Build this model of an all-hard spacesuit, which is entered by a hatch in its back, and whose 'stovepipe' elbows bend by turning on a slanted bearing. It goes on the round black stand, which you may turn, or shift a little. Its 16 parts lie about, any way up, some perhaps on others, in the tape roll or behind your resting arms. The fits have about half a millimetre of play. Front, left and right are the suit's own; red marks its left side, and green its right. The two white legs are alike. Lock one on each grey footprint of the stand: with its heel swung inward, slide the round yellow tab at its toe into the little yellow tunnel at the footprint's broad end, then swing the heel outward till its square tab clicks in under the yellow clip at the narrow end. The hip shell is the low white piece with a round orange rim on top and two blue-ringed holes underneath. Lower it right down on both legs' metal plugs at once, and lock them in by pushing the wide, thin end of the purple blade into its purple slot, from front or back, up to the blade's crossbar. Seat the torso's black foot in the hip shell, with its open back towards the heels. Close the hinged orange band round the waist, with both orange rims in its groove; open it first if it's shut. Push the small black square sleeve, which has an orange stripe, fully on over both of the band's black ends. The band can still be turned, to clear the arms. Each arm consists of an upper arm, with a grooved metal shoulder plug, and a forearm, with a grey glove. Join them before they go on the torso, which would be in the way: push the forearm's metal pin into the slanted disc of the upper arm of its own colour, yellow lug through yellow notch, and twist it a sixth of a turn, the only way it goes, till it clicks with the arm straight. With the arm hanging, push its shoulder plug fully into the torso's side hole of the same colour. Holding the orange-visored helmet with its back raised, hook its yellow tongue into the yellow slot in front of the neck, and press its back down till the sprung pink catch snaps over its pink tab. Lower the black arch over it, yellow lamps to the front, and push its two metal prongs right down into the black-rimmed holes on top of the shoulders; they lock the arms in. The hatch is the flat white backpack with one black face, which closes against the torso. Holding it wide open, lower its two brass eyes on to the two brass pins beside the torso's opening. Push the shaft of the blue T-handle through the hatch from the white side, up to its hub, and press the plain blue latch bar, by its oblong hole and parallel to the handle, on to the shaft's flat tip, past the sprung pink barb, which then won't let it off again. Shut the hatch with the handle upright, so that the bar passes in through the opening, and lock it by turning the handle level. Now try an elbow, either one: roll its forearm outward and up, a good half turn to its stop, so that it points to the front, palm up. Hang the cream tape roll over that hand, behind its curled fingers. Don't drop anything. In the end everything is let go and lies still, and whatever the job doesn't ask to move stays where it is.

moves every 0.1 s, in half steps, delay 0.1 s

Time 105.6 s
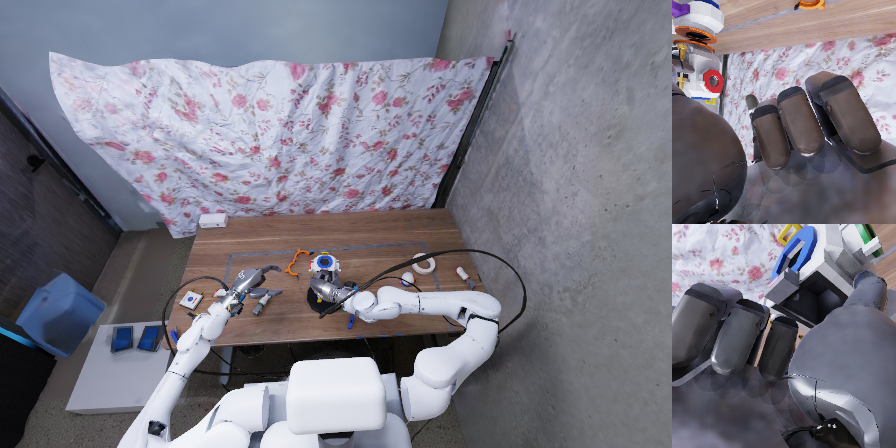C550 R489754401500528596600499500074e608708339 L443752389561575525484481597071e380730257

hold
R498504500
R500508502
R500516500
R500522498
R500520496
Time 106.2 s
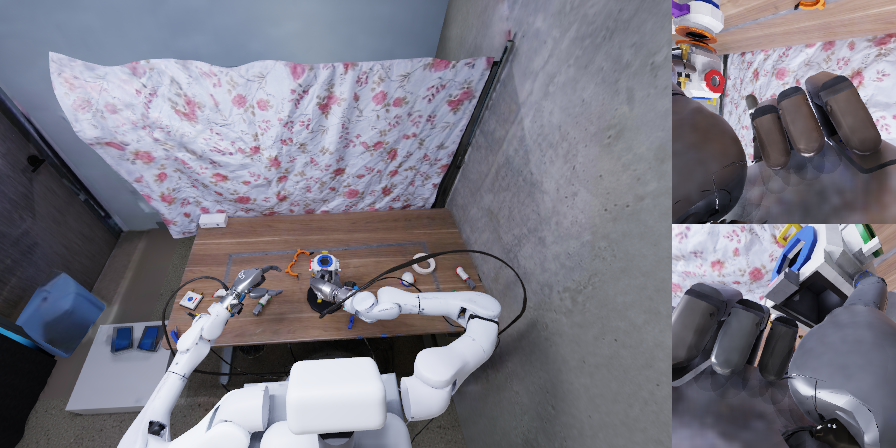C550 R489755401500527596600500500074e608709339 L443752389561575525484481597071e380730257

R498518496
R498514498
R498514498
R498516498
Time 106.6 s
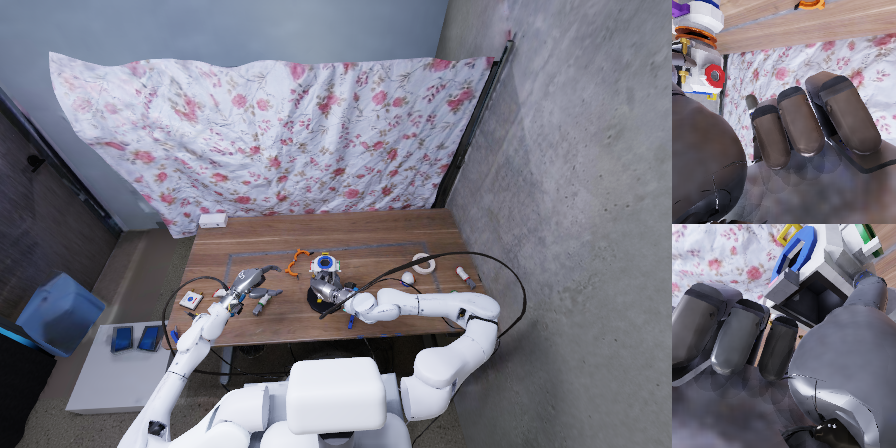C550 R489757401500527596600500500074e608710339 L443752389561575525484481597071e380730257

R498520498
R498516498
R500514496
R500500500500500500490
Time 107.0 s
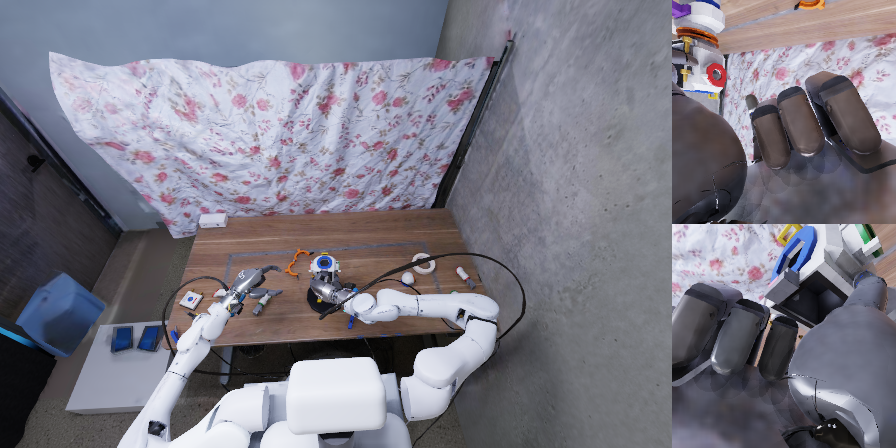C550 R489757402499527596600500501074e608710339 L443752389561575525484481597071e380730257

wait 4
R500498500
R500494500
R500490500
R500488500
R500492500
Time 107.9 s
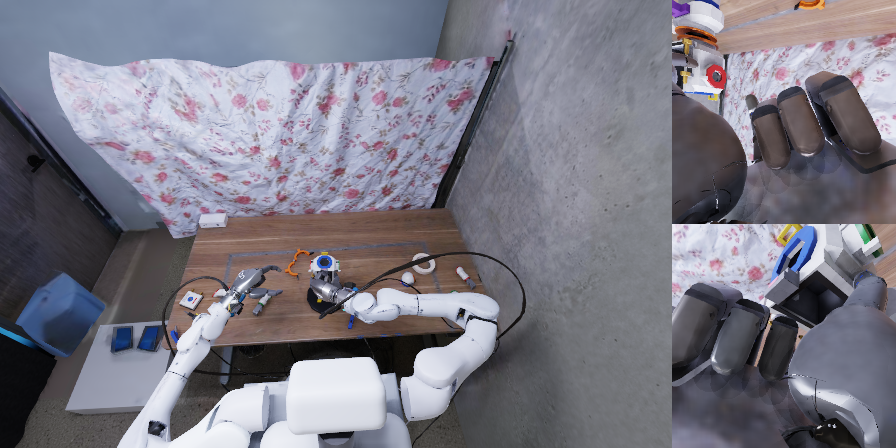C550 R489756402499527596600500501074e608710339 L443752389561575525484481597071e380730257

R500496500
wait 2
R500502496
R503504490496500500490
R503504492
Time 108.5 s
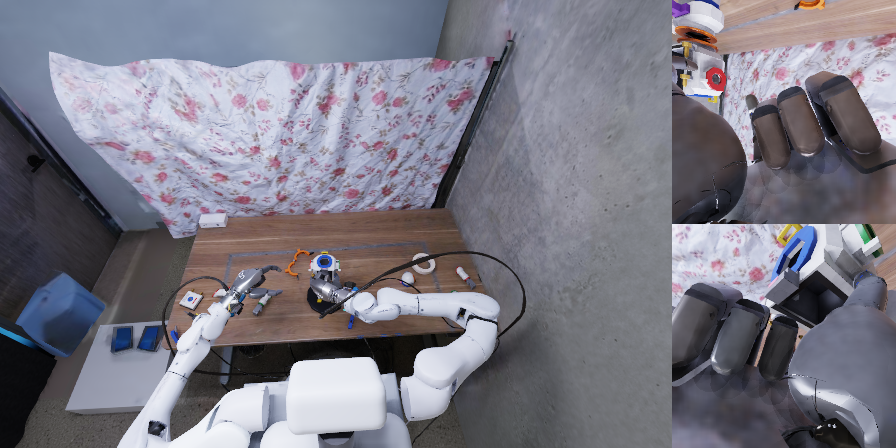C550 R489756401500528596600500500074e608710339 L443752389561575525484481597071e380730257

hold
hold
hold
hold
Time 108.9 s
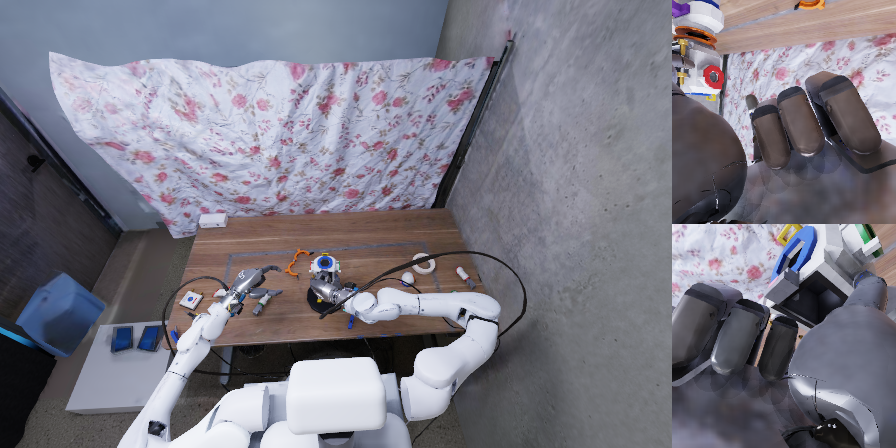C550 R489756401499528596600500501074e608709339 L443752389561575525484481597071e380730257

R500504500
R500508500
R500512500
R502514498
R500512498
R500512498
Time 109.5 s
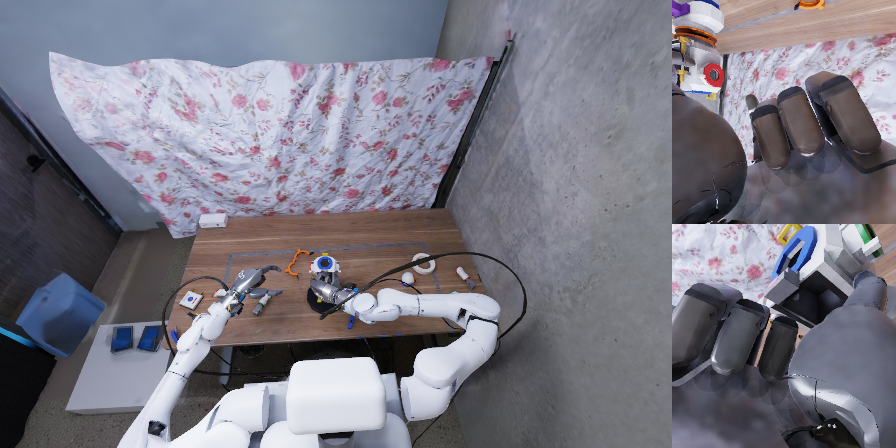C550 R489757401499528596600500501074e608710338 L443752389561575525484481597071e380730257

R500514500
R498516502
R498512502
R500508500
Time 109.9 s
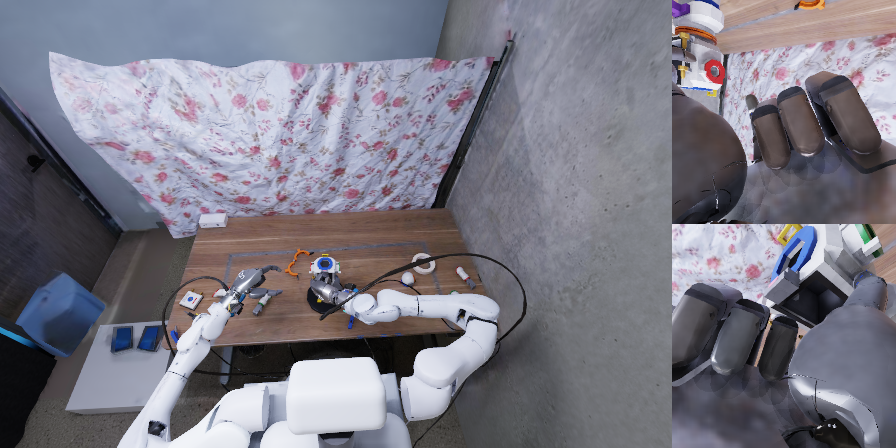C550 R489758401499528596600500501074e608711338 L443752389561575525484481597071e380730257

R500506498
R500506498
R500504498
R500504498
R500504500
R500504500
R500502500500500500514
R500502500500500500506
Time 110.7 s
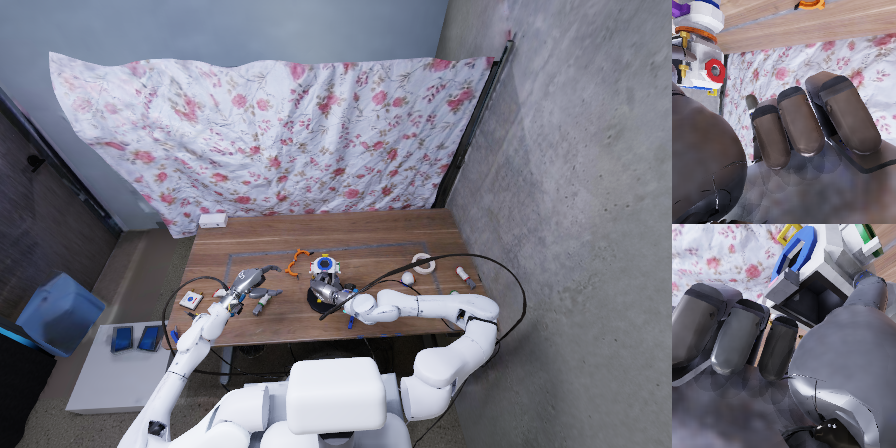C550 R489759401499528596600500501075e608711338 L443752389561575525484481597071e380730257

R502498502500500500518
R502492506500500500515
R502492506500500500507
R502492506
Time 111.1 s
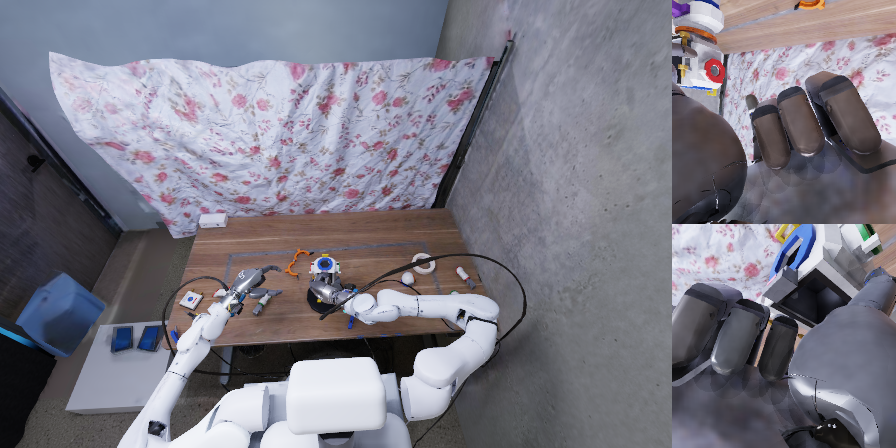C550 R489759401499529596600500501089e608711338 L443752389561575525484481597071e380730257

R502494504
R502494504
R502494504
R500496502
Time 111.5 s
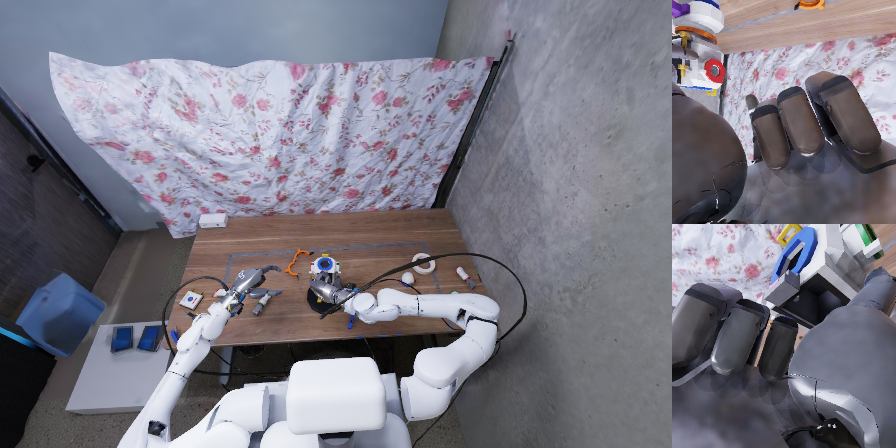C550 R489758402499529596600500501089e608710338 L443752389561575525484481597071e380731257

hold
hold
R496482476498500504500 L495518518498498502500
R489466451495500508500 L492536536496496504500
R489470461497498508500 L492528528
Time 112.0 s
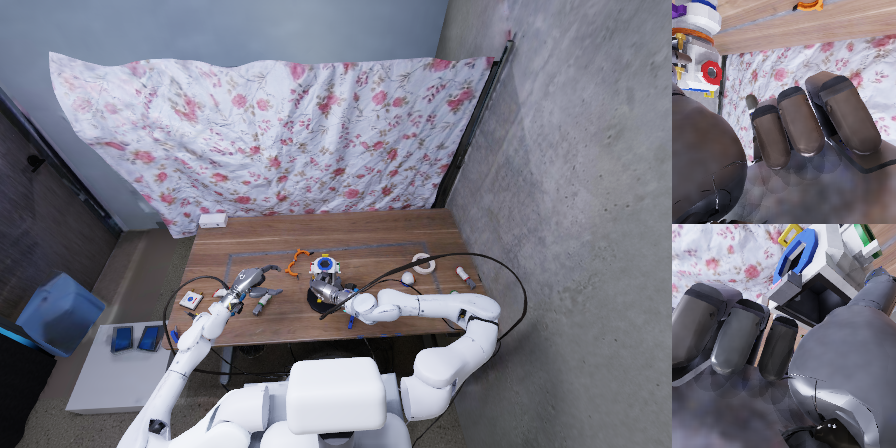C550 R489756397499531595600502500089e609709338 L442756393560576525483482597071e380731260

R491462479493498514500 L494530532496498502500
R495454486487500521500 L491542545494496504500
R495448492489500521500 L489542545494496504500
R500456500489502519500 L491540545494496504496
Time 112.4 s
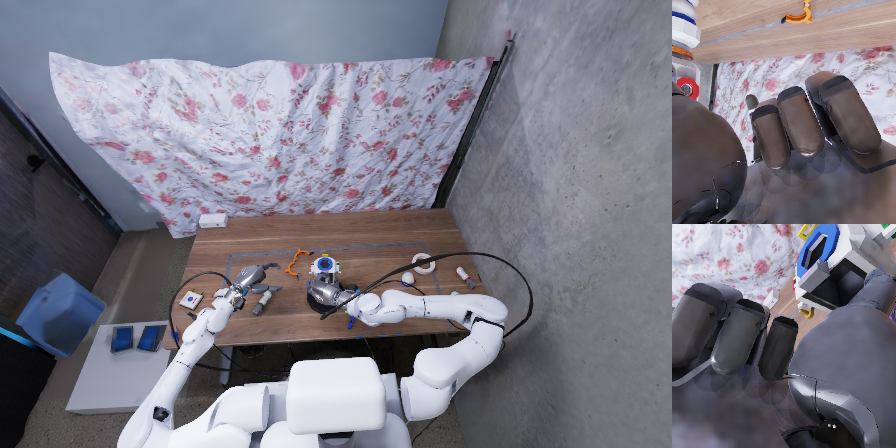C550 R487748393494540592599516500089e613706334 L440764401557579523481486597071e379732268

R504456506489502521500 L488546551494496504500
R503456510489502521500 L488548551494496504500
R507460517487504519500 L490548551494496504484
R508462523487504519500 L490548553494496504484
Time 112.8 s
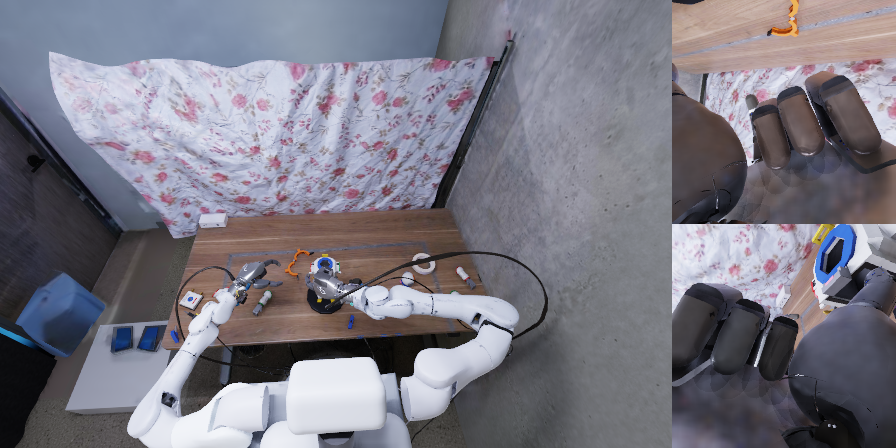C550 R487741394489547587596529497089e616703331 L438772410555581521478489597058e380735276

R510462527489504519500 L490546553496496504500
R514466531487506519500 L488544553496496502485
R518468535487506521500 L490546553494496502485
R518470537487506519500 L490546553494496504500
